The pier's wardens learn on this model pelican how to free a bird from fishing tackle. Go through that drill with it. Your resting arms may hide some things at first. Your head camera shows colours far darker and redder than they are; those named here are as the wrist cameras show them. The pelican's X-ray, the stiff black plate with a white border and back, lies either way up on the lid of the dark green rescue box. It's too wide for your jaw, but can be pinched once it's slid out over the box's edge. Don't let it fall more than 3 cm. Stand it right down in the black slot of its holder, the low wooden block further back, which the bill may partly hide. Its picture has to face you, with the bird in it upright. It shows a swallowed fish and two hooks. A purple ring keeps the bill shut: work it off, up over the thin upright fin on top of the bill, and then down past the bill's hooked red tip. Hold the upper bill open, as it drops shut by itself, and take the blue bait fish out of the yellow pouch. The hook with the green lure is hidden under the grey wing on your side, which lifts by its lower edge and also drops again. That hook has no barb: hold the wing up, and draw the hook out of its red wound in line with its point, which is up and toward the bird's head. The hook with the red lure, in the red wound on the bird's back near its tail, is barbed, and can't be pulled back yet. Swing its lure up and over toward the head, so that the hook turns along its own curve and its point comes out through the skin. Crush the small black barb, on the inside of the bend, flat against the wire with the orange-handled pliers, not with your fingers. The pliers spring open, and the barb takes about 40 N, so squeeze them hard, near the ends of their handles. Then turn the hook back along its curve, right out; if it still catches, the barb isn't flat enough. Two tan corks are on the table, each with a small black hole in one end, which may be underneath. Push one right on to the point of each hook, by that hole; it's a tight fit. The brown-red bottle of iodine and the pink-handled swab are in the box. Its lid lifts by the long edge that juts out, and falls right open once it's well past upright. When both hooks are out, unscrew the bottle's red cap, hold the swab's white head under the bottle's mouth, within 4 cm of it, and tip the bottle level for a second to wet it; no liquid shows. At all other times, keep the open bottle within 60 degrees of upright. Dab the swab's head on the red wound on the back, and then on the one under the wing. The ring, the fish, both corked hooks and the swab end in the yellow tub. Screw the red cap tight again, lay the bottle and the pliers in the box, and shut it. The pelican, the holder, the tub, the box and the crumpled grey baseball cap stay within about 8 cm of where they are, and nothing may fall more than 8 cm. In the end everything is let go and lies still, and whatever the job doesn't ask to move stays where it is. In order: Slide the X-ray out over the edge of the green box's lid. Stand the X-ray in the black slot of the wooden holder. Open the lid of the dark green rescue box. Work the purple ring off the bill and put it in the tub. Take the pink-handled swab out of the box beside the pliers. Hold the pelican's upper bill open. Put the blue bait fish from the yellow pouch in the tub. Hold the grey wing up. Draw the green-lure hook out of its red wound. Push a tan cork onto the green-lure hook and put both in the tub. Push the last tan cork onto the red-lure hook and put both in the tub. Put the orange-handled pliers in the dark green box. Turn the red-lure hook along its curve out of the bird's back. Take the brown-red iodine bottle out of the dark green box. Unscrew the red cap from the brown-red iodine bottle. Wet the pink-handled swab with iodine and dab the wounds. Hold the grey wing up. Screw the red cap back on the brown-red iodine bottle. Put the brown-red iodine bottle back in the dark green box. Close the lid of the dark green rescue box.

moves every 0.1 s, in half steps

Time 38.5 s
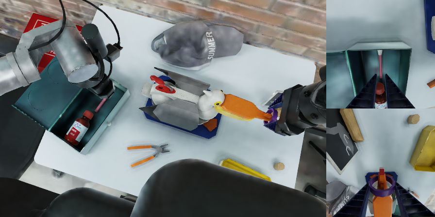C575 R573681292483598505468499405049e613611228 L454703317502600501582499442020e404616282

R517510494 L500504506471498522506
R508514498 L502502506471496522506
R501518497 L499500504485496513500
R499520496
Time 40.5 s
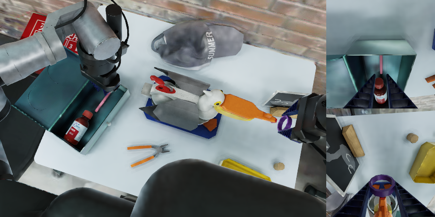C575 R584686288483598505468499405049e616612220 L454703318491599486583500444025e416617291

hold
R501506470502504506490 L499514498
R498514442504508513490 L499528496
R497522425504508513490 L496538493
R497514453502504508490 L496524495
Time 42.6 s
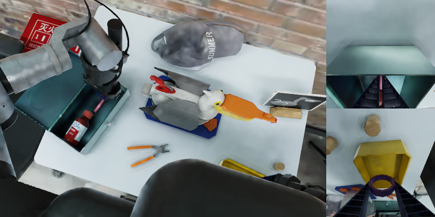C575 R565704245463591521452501413049e617603179 L453713316490598485583500444007e417621289

R496562495 L504438505
R497540499 L505438503
R498524501 L502434499
R497518499 L501438504
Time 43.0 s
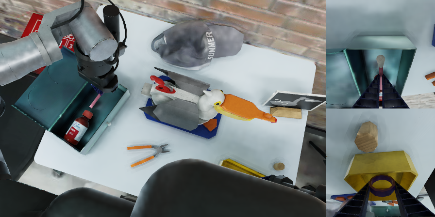C575 R564712245463591521451500413049e615611178 L453700316491598486583500444007e414615290

R499510498500500500514 L503466503
R500504500500500500509 L503490503
R498500501500500500507
hold
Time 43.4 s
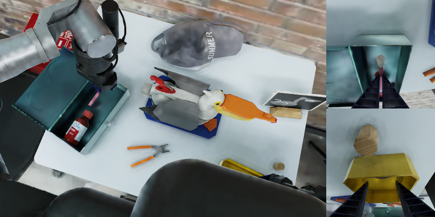C575 R565713245464591521451500413058e614612178 L453698317491599486583500444007e413613290

hold
hold
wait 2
R498482501
R500468500
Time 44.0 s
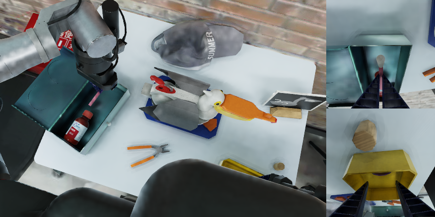C575 R564711245463591521451500413058e615611178 L454698317491599486583500444007e413614291

R503468501
R500474500
R502478499
R502482499 Le502486506
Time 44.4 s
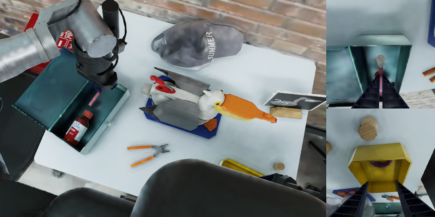C575 R564705245463591521451500413058e616605178 L454697317491599486583499444007e413613291

R502484499e500492494 Le502484506
R502486499e500494494 L494500502
R500486500
R502486499
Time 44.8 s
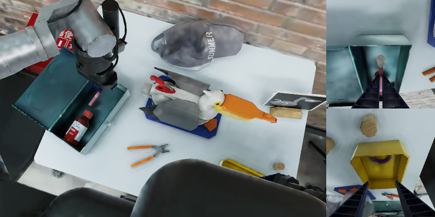C575 R564702245463591521451500413058e616603178 L454697317491599486583500444007e413612291

R502490499
hold
hold
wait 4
R501476504501500502494 L515498480500484500493
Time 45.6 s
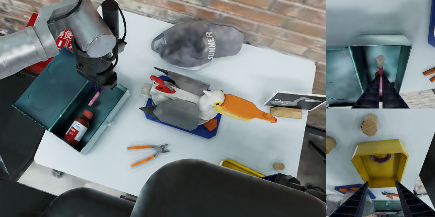C575 R564700245463590521451500413057e617601178 L454697316491599486584500446007e413612291

R502452508501498502494 L530496463499468503493
R511454526501496502490 L536496457498466501493
R516464541501494502493 L538496456500468500493
R529466556503494503491 L532498462500472500493
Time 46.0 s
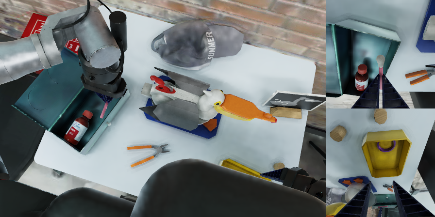C575 R566691250459589519454498411045e619596182 L461697307493598483595501470007e412613290

R533464561504494505493 L529498467499476498493
R531468557503496503500 L527500472500478500493
R531464555504496505493 L527500472500478500493
R531462555504496507494 L526500470500476500493
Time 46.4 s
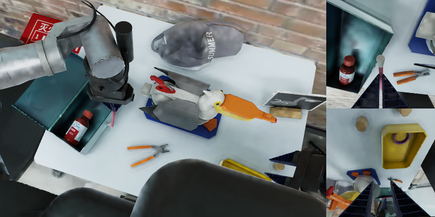C575 R571685259455588518457497410037e620599186 L466697302496598482599501486007e412614290

R532466553504496505500 L525500473502478499493
R531464551504496507494 L527500472502478499493
R532460553507494508494 L528500470500476500493
R531462551506496506500 L525500473499480498493
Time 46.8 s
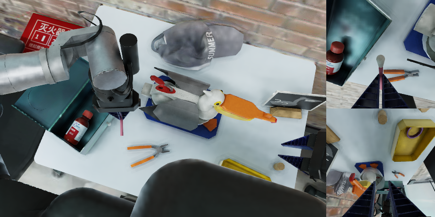C575 R578676271449584519462498408029e620603193 L471697295499598482600502506007e412616289

R529460551504496507493 L525500475501480497493
R529458551505494509493 L527502472502476499493
R528460548505496509500 L527502472500478500493
R528460546505496509493 L527502472500478500493
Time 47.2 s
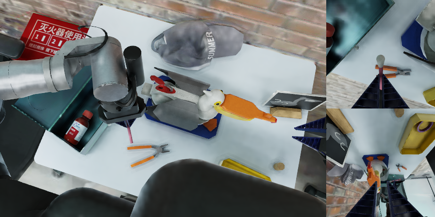C575 R583667280443580520465499406020e620607201 L476697289502598483597502524007e413619288

R527458550506494511494 L527502472500476500493
R526460548507496508500 L525502473500478500493
R515478527504498505500 L529504467502474499493
R502494508 L535504459501468497493
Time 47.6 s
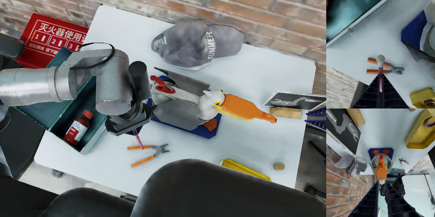C575 R587661287439576521468500405016e619608209 L482698283505599484590502544007e414622287

L538506454499466498493
L536506457500466500493
L536506455500468500493
L534508455500468500493
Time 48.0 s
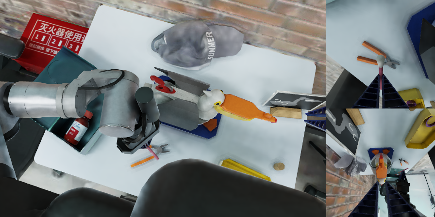C575 R587661287439576520468500405016e619608210 L490699274510599487574502567007e417629285

L534508455499466498493
L534508455499466498493
L532508456500468500493
L534508455500468500493
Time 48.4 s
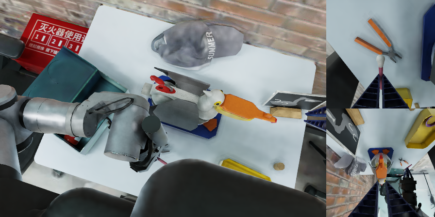C575 R587661287439576520468500405016e619608210 L498701266513599491553501585007e421636281

L532508456499466498493
L531510454499466498493
L522516465500474500493e521522487
L517520474500484500493e515510495
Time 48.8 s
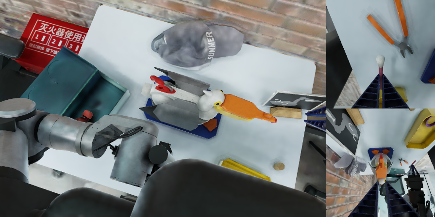C575 R587661287439576520468500405016e619608210 L503703258516599494533500594007e426643276

L510542491502492499493
L504564492
L496558495501498502493
L499540496
